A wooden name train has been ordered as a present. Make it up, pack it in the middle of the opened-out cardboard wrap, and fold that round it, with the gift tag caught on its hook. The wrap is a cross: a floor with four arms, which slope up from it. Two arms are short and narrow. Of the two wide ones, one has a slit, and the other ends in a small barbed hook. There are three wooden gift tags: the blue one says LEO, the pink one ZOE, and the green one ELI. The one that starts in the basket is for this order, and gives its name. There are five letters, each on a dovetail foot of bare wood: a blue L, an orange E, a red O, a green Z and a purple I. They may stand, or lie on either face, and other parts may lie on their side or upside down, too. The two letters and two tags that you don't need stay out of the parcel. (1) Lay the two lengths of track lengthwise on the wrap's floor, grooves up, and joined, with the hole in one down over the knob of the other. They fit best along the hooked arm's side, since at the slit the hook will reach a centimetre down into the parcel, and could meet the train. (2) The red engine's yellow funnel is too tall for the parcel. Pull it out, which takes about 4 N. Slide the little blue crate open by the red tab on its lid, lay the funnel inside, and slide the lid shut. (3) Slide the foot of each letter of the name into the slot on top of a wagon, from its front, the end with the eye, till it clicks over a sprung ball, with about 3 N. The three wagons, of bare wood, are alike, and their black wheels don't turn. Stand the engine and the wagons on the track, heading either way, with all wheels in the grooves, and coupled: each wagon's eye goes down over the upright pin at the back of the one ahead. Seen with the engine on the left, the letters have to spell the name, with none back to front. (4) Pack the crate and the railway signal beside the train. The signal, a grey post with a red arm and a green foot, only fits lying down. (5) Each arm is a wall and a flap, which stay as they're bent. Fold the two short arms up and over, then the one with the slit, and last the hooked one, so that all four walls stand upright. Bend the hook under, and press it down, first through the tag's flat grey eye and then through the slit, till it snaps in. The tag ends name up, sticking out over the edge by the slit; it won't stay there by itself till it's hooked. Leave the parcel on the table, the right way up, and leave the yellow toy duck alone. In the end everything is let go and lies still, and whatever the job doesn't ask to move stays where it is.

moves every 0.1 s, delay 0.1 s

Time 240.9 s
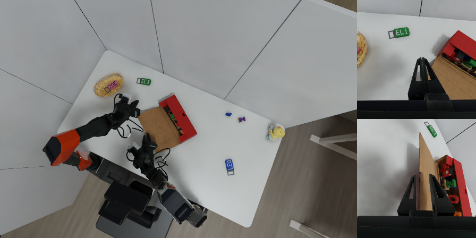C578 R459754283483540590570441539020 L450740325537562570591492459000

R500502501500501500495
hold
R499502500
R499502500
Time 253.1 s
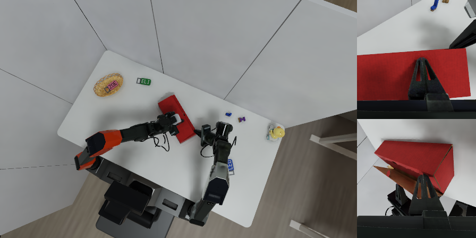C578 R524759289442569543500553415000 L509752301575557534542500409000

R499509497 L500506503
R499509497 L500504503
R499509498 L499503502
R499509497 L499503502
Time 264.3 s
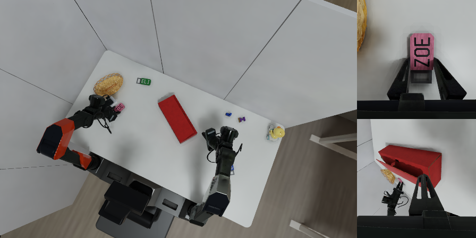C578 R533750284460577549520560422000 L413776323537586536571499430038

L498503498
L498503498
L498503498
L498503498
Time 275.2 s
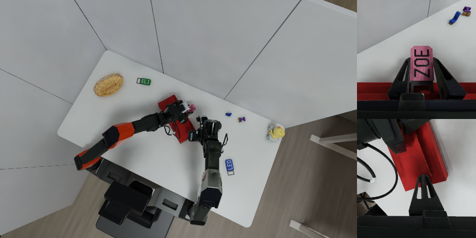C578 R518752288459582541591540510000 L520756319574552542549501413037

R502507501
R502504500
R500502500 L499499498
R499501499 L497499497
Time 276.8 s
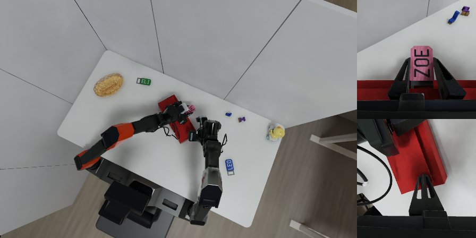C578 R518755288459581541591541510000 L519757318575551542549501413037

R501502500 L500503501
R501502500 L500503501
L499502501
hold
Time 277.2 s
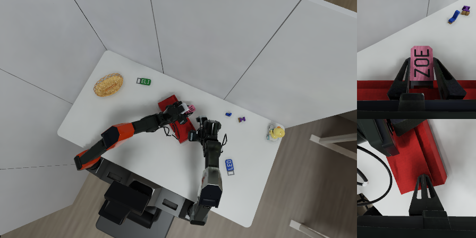C578 R518756288459581541591541510000 L519757318574552542549501413037

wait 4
R500503500 L502503498498500503490
R499505500 L503505497496500506490
R499506499 L505503497497500505490
R498506499 L504500498498500503490
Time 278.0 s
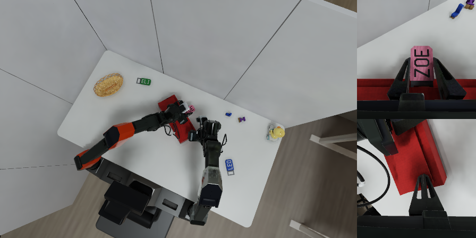C578 R519757288459581541591541510000 L519759318571557541549500413037

R498507499 L503500497
R498509499 L503500498
R499509499 L503499498
R499511499 L502498498
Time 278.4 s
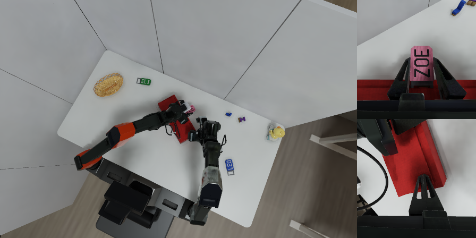C578 R518758289459580543591541511000 L519759318569560540550500413037

R499514498 L502498497
R499516497497500500500 L502498498
R500519496496500499500 L502499498
R500500500500500500500 L500500500
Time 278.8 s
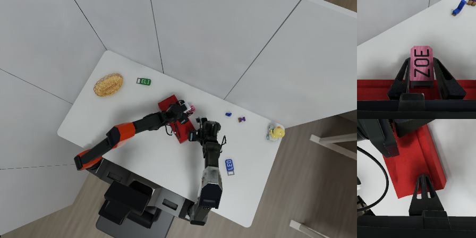C578 R518758289458579545590541512000 L519759318569560540550501413037

L500500500
R499502499
R499502499 L499502500
R499502499 L499502499
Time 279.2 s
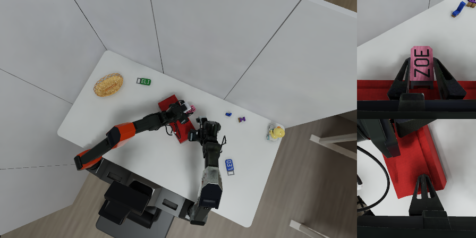C578 R518758290458579545590541513000 L520759319570559541550501413037

R500503499 L499502499500500501514
R501505499 L499502500500500502512
R501506499 L499502500500500501508
R501507499
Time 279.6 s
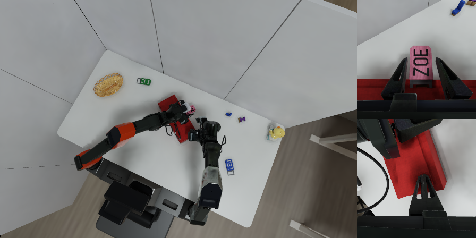C578 R518758290458579545590541512000 L520759318570559540550501413048

R501507499
R501508499
R501493499
R501478499499501500500
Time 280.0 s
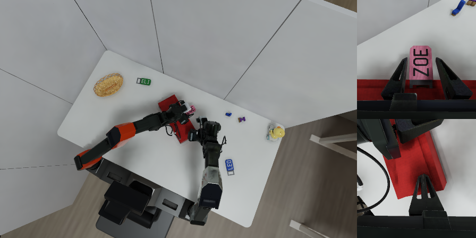C578 R518758290458579545590541512000 L520760318570560540550501413048

R500475500
R500476503503500500500
R500484502
R500490502
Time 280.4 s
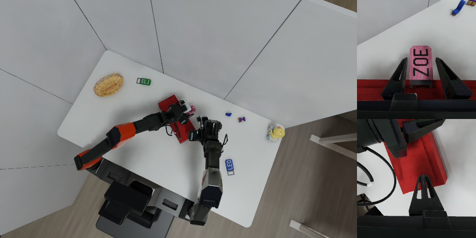C578 R518753289458580543590542511000 L520760318570560540550501413048

R500494502
R500494501
R500494501
R500494501
R500495501
R500496501
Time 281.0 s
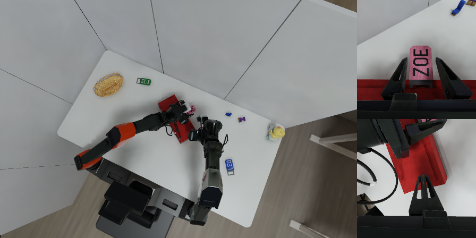C578 R518752289458580544590541511000 L520760318570560540550501413048

R500498501
hold
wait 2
R523490486506507491500 L494488496
R546479472512515482500 L489477493
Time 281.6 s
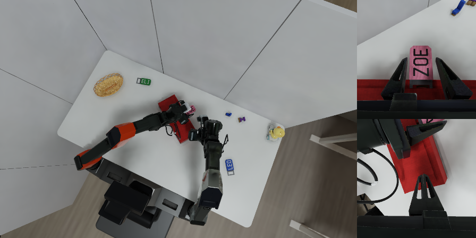C578 R520752289461580546592539510000 L519760318569560540550501413048

R541473468512514484500 L473464499500498500500
R525471475511510489500 L460458505500496500500
R511481486507505495500 L448464514499493500500
R503492493503501499500 L442471520499491500500
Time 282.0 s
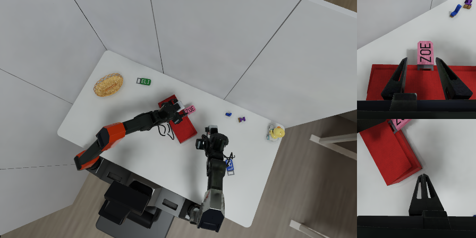C578 R533745280484579560598521499000 L508748318568561542552500415048

R501498498 L439480521499491501500
L440482521499492502500
L446486518499493501500
L453489515498493501500
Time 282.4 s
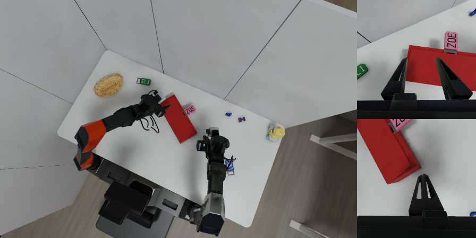C578 R534743279485578561598520498000 L485740326561563548562500421048

L468494510499495501500
L479496507
L490498503
L496498502
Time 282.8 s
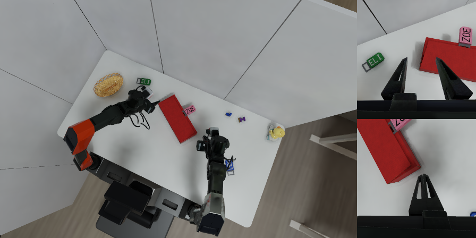C578 R534744279485578561598520498000 L474738329557564551566500425048

L500499500
hold
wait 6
R500500500500500500540
R500500500500500500540
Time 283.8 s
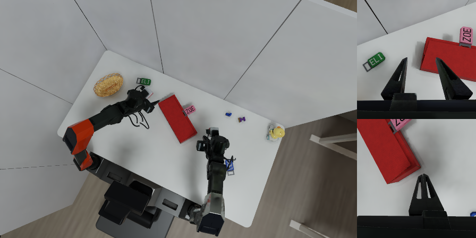C578 R534744279485578561598520498006 L473738330558564551566500425048

R500500500500500500538
R500500500500500500519
R499500500500500500507
hold
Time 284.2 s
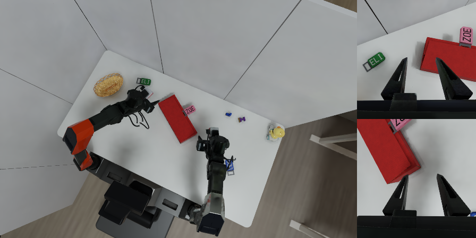C578 R534744279485578561598520498049 L473738330558564551566500425048

hold
hold
hold
hold
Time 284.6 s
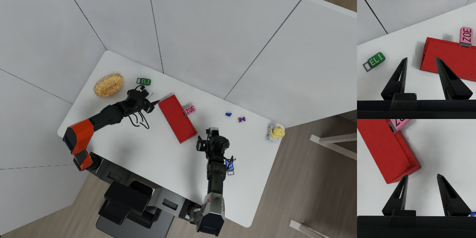C578 R534744279485578561598520498050 L473737330558564551566500425048

hold
hold
hold
hold
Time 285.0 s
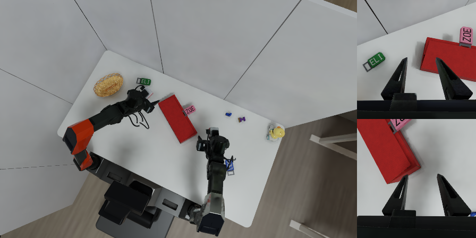C578 R534744279485578561598520498050 L473737330558564551566500425048

hold
hold
hold
hold
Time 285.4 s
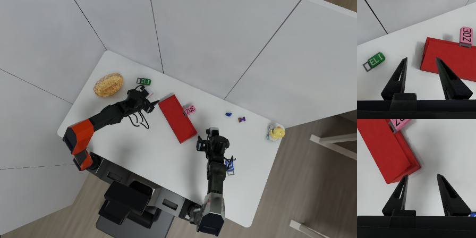C578 R534744279485578561598520498050 L473737330558564551566500425048

done
